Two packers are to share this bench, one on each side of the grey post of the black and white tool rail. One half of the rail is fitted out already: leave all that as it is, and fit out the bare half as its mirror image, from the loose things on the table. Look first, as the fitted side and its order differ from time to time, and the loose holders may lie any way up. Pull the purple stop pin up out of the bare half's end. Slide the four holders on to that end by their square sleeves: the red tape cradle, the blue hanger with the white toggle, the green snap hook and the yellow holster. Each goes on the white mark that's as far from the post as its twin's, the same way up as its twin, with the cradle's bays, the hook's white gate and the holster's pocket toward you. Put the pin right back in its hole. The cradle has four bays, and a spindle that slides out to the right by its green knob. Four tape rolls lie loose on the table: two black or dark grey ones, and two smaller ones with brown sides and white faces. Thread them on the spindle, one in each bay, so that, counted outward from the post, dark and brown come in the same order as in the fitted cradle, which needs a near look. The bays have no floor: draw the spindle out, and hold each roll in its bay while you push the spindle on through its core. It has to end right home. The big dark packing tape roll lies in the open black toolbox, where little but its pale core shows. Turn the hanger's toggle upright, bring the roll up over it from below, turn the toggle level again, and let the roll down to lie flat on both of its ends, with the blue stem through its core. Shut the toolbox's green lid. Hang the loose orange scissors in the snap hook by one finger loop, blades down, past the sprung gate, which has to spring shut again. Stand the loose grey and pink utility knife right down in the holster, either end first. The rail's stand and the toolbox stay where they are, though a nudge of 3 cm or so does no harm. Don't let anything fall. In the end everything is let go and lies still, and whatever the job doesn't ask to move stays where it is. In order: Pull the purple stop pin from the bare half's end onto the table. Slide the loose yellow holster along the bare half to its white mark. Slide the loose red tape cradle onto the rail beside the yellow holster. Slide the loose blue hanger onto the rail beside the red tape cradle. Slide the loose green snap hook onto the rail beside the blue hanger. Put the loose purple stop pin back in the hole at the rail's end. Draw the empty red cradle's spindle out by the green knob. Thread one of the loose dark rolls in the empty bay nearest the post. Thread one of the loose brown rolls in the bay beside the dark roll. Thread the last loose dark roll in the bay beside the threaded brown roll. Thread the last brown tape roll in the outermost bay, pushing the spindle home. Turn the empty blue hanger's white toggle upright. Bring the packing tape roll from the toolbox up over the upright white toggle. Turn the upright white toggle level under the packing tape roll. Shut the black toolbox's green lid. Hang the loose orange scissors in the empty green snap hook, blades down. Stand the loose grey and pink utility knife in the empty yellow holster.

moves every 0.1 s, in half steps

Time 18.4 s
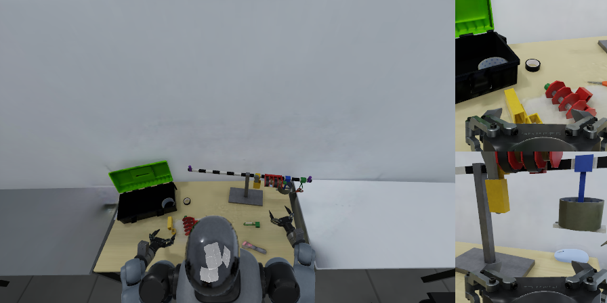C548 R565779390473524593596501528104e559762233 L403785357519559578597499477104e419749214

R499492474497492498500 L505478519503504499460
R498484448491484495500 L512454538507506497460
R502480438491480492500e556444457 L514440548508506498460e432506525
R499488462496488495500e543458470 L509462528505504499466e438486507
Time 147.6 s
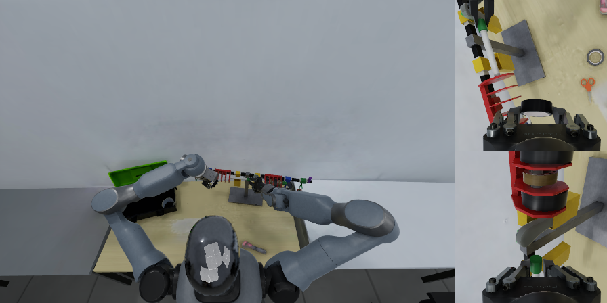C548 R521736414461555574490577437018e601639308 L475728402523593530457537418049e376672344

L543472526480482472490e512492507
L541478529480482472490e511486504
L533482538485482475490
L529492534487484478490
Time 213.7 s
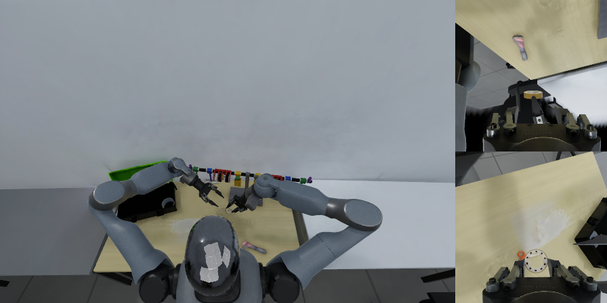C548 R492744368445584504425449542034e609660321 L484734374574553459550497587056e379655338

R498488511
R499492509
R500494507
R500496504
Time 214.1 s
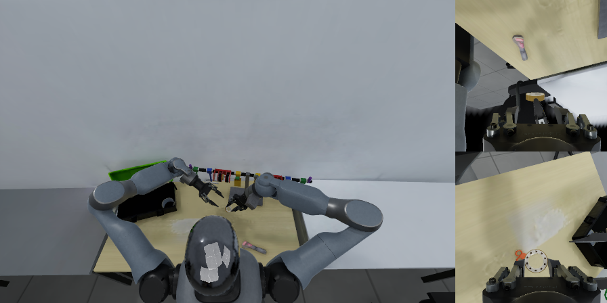C548 R492743369445583504425448542034e609661321 L484734374574553459550497587056e379655338

Re505508496
Re505508496
R502500504
R502500504
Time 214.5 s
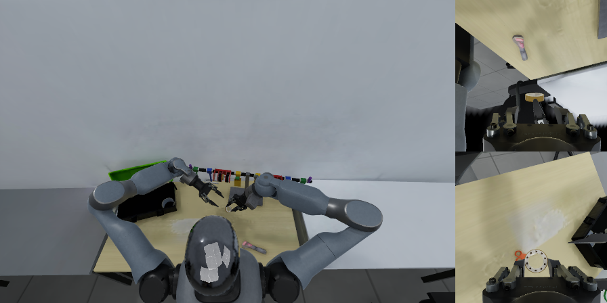C548 R492743369445583504425448542034e609661321 L484734374574553459550497587056e379655338

R502500504
R502500504
L512516491510504494500
L524528484521508489500
L519522479515508490500
L519514483505504496500
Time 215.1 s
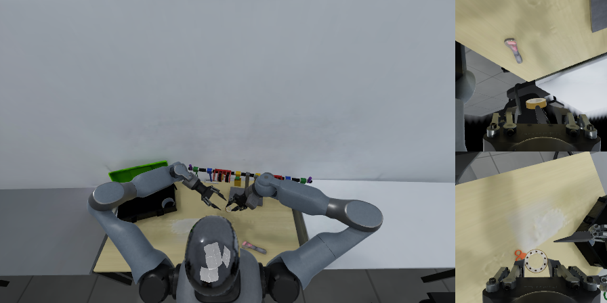C548 R492743370445583504425448542034e609661321 L488739372576553462553485584056e378657338

L521512489e493522508
L519512488e493524508
L511504493
L509504496
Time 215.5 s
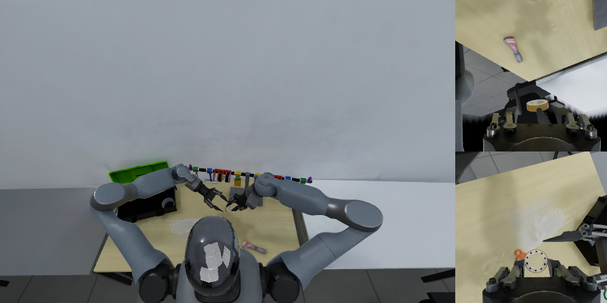C548 R492743370445583505425448542034e609661321 L491741370576553462553485584056e377660339

L511506497
L510508494
L509506493e493516503
L510506494e493518503
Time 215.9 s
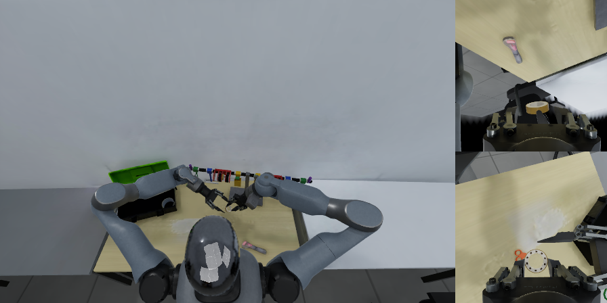C548 R492743370445583505425448542034e609661321 L493742370576553462553485583056e377661340

L510506494
L507504497
L504502498500500500460
L503500499500500500460
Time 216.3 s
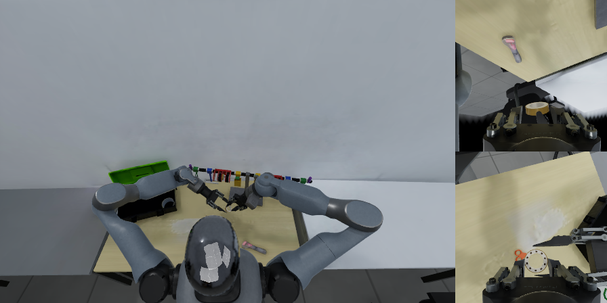C548 R492743370445583504425448542034e609661321 L494743369576553462553485584039e377662340

L501500498500500500460
L498500499500500500466
L498500499500500500466
L499500497500502500466
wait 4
R500500500502502501523
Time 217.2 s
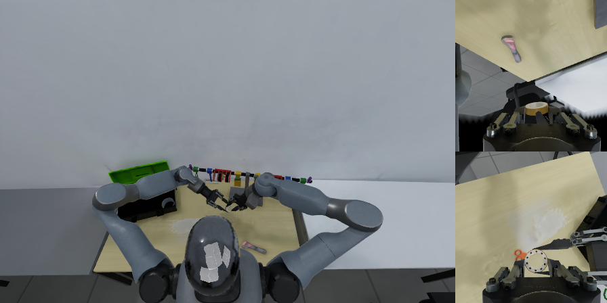C548 R492743370444583505426448542035e609662321 L494743369576553462553485583035e377662340

R500500500502502501523
R500500500500500500519
R497498498499498502505
R497498498
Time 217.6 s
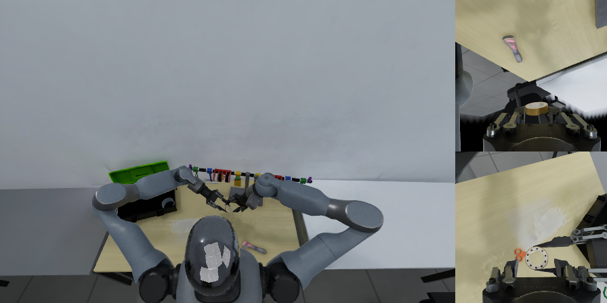C548 R492743370444583505426448542055e610662320 L494743369576553461553485583035e377662340

R497498498
R497498498
R512476496
R529454494
R535442500
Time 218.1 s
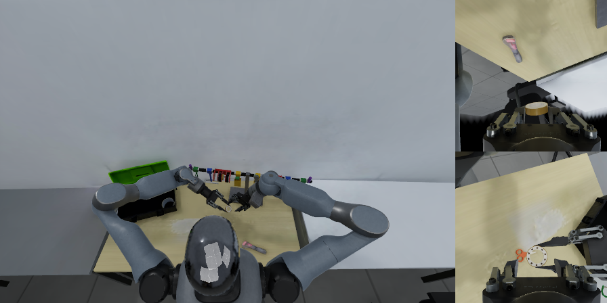C548 R496737369444583504426448542055e612663316 L494743369576553461553485583035e377662340

R535442500
R526464515499508506485 L490484524501496510490
R514488532497514512485 L480468549502492520490
R510500534494516515489 L478456564507492520490
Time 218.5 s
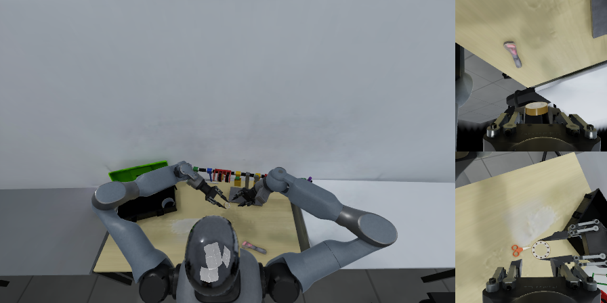C548 R501731373440580507432444548042e616666310 L491739374572559463552489585035e379658340

R513502536492518516500 L478458561510490522490
R515500541493520519500 L473460561511488525490
R512502530495516513500 L478468545509492520490
R513502533494518515500 L478472545510490522490
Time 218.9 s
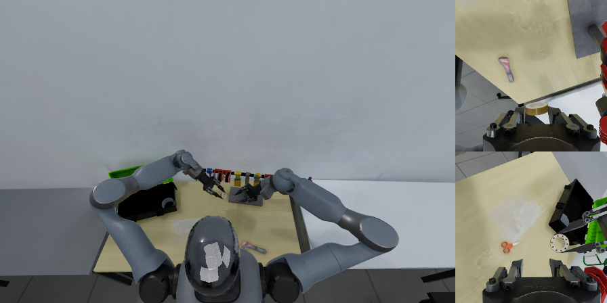C548 R503731380432572512446439558040e618670308 L487733384563572472547493588035e384649337

R514500543490522520500 L470470550511486528490
R520504549489524522500 L472464555516486528490
R519502551492524521500 L472472551518484529490
R520502549490526520500 L475478546519484527490
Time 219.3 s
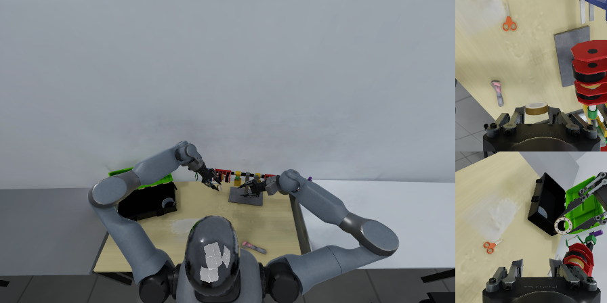C548 R506731390424562520466437570040e620675305 L481728395548587487539492592035e390639334

R520502549489526522500 L476478544519484527490
R519502551491524523500 L478486541517484526490
R521504550489524522500 L483486541518484525490
R520504549489524522500 L484490542518482525490
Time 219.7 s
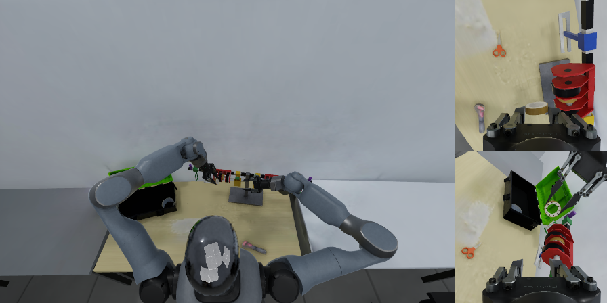C548 R510731401419551530490438578040e621678304 L477725404531595503529487595035e398631331

R520504549490524520500 L487492541520482526490
R513504529494514510500 L491496523512490514490
R512504523497512510500 L493498519510492511490
R510500529496514514500 L491500527511488513490
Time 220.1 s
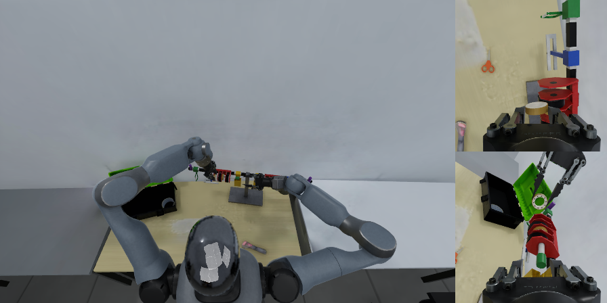C548 R512731408418543538506441581040e621679304 L475725410519597515522481596035e404627329

R511504528495514513500 L495498525511490513490
R506502517496508507500 L494496518508492510490
R501502505 L497496517507494509490
L498498520507494509490
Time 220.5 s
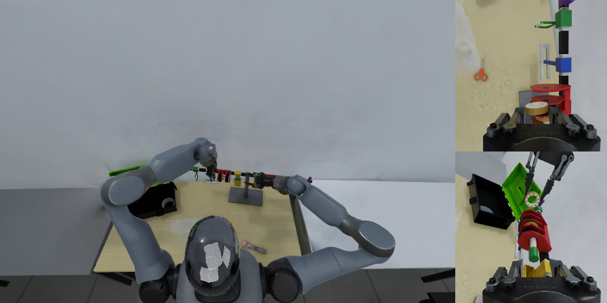C548 R514732411418541541513444581040e621680305 L474725413511597521519477596034e410625330

L496498519508494507490e510500506
L495498516506494506490e506502506
L500500512504494505490
L499500513504494505490
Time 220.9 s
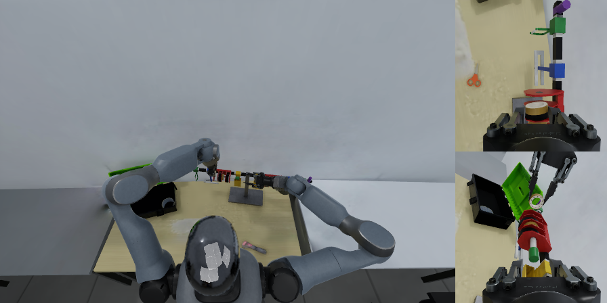C548 R514732411418541541513444582040e621680305 L473725416505597525516474595034e412625331

L499498513506494506490
L499498509503496502490
hold
hold
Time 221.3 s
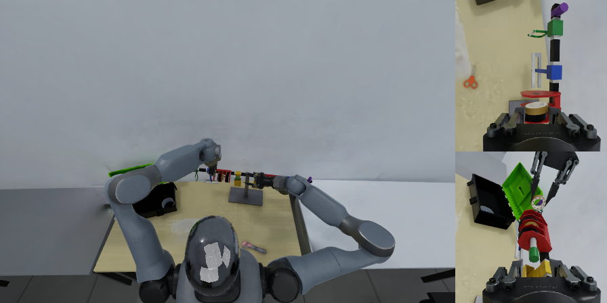C548 R514732411418541541513444582040e621680306 L473725417503596527514473595034e414625331

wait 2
R478514510 L500506504
R458526519 L501512505
R468522514 L501510503
R483512509 L501510503
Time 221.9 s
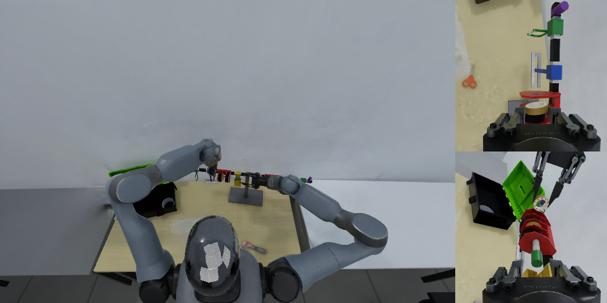C548 R508735413418541541513444582040e618678312 L473727418504596527514473595034e414625332

R486508512 L500514504
R481508512 L501520503
R481508512 L501520503
R489502507502500501460 L501520503
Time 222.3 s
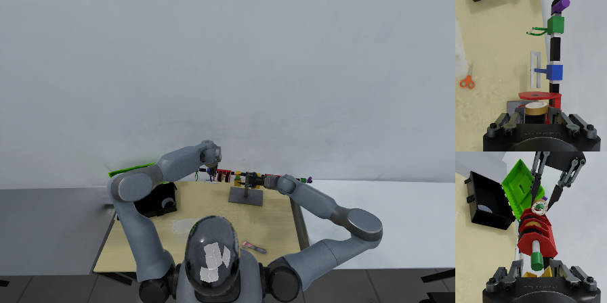C548 R504737415418541541513444582034e617677316 L474730419504596527514473595034e414627334

R498500503502500501460 L500522504
R502498504502500501473 L500520504
R500500500500500500482 L501518503
R500500500500500500482 L501514503
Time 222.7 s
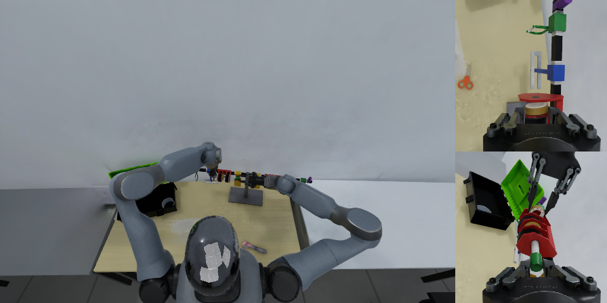C548 R504737416418540541513444582019e617677316 L474734420504596527514473595034e414628336

R500500500500500500482 L499514502
R500500500 L498512503
L499514502e508500502
L501510503e509498501
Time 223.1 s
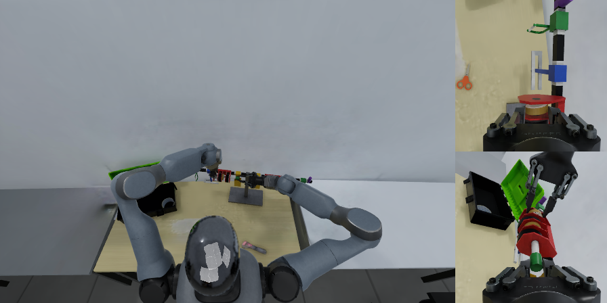C548 R504737416418540541513444582019e617677316 L474736421504596527514473595034e415629336

L499504502
hold
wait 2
R493500500
R485500502
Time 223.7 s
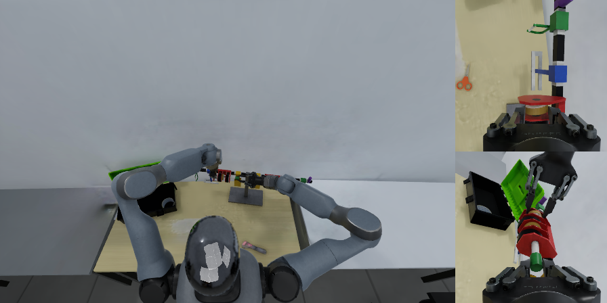C548 R503737416418540541513444582019e616677317 L474736421504596527514473595034e415629337

R477500503
R477500503
R480502502
R483502501
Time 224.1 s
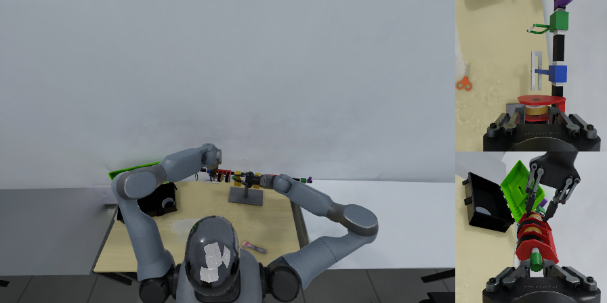C548 R499737416418540541513444582019e615676320 L474736421503596527514473595034e416629337

R487502502
R487502502
R486502501
R486502501
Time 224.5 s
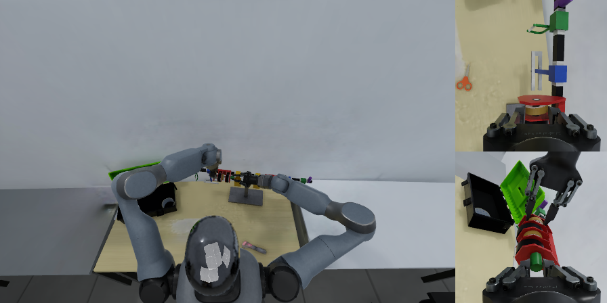C548 R496737417418540541513444581019e614676322 L474736421503596527514473595034e416629337

R492502502
R496502500
R496502500
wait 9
R498502499500500500522 L499504502
R498502499500500500522 L497506501
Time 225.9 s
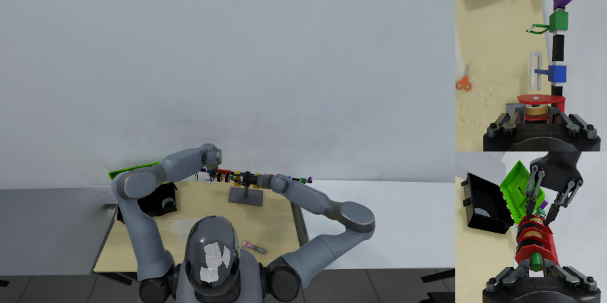C548 R495737417418540541513444582021e613676322 L474736421503596527514473595034e416629337

R517492491500500500518 L497506501502500501514
R536482482500500500505 L498504499500500500512
R546476478 L499484490499500502510
R544476477 L497464486
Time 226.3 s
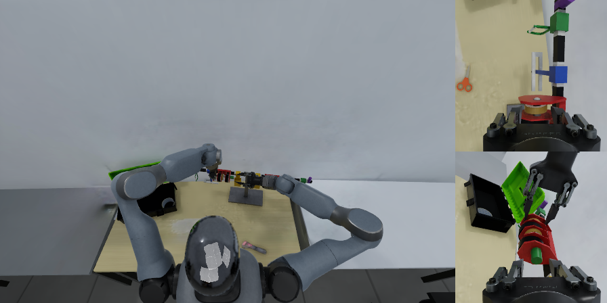C548 R503734413418541541513444582039e617677315 L473735420503596527515473595045e415628336

R514506469499510509460 L498454487
R486536461496518519460 L499458486
R476546455494510515473 L499472490
R481538473495510513493 L481490473505506496460
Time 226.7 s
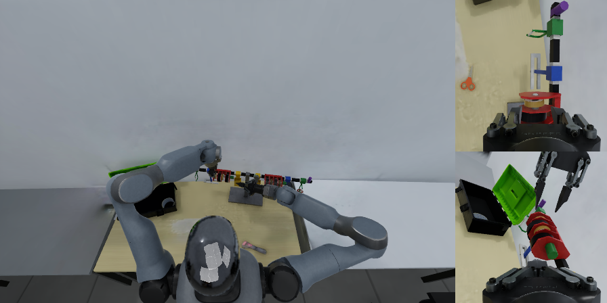C548 R502740408419534548527447581000e620681310 L473728418504596529515471594039e413625330

R484534484495516516500 L462504454511512493460
R483542478494514515500 L458512442511512493467
R480544486491516518500 L457530447517512494486
R479552497489520522500 L455540459526514492500e420506438
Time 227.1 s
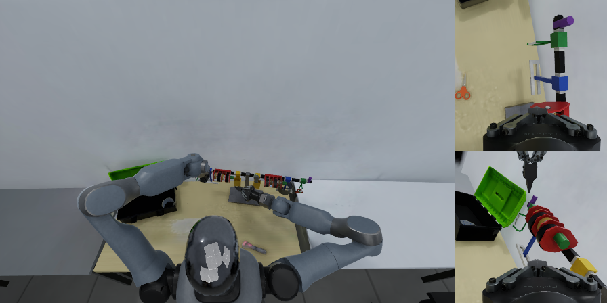C548 R499748407423526558544455578000e619685314 L464730412512590542521456587000e396626321

R477558503487522522500 L458554468525512489500e428516453
R478558510485522521500 L464558483527510490500
R474554520486522520500 L470566496527508490500
R476552528486524520500 L475570504527506490500
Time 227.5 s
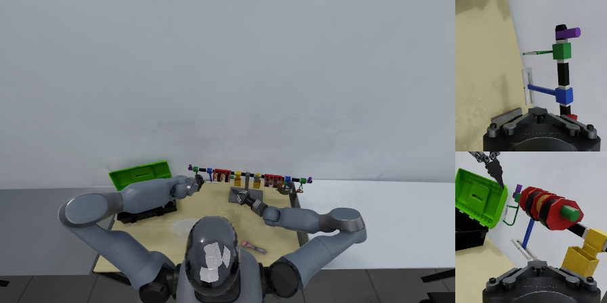C548 R494759410430521569563472572000e613691326 L456739413522576561522435573000e382632316

R470548526484522519500 L478572513525504489500
R469548525485520517500 L483572518525504489500
R477528519491514511500 L489552507515502495500
R476528513490514508500e460512548 L489554510512500496500e498534538
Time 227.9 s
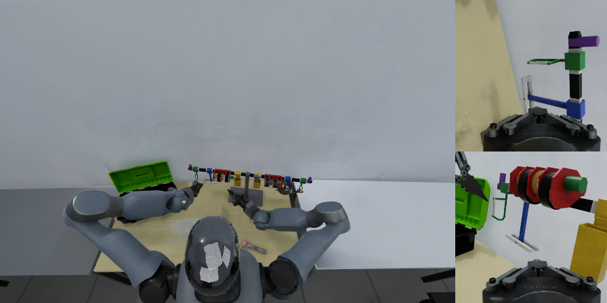C548 R489767414437521575573484566000e606698336 L453750416527565571520424562000e376642322

R468528514489518510500e447510557 L490546529520502493500e499544548
R464528506489512507500 L485558521515500495500
R470524503490510506500 L489542522514500497500
R476516502494510506500 L491534518511500497500
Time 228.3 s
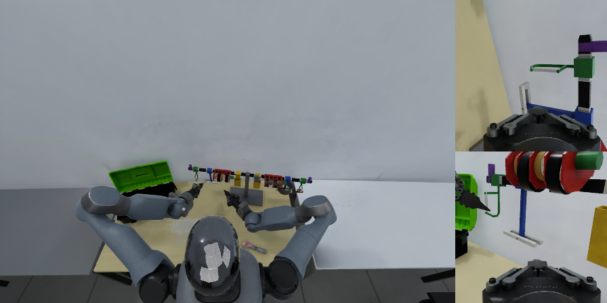C548 R482773416444523580581494558000e596701346 L452758423531552580517414549000e376652332

R474514496495508504500e462500533 L491528515508498498500
R482512499493506503500e463490531 L493524512507500497500
R484504500496504502500 L497518510505500499500
R492504502 L493514508504498500500
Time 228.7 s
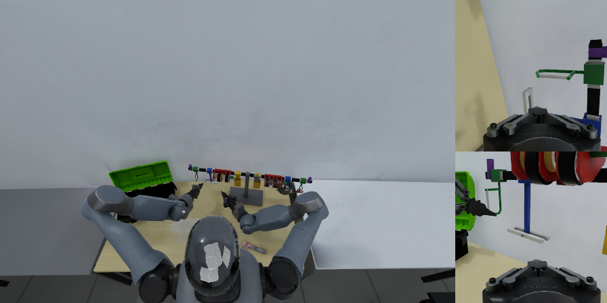C548 R478775415447525581583498555000e590702351 L451762425531547583516412544000e375657336

R491506499499504502500 L496512507504500500500
R493504500496506502500e479496515 L498512508504500498500
R491504499e478492517 L498512508504500498500
R488502500499502502500 L499510506e508508514
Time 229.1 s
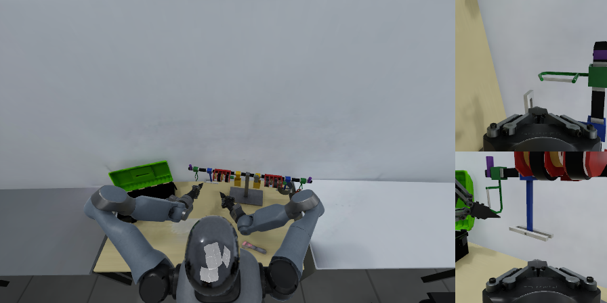C548 R476776415449526582585500553000e586702354 L450764427532544584515410541000e376660338

R497502501 L498508503e508502510
R499500502 L499504502
R502498504
R502498504
R501498503
R501498503
R501498503
R502496504
R502496504
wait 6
L508510519
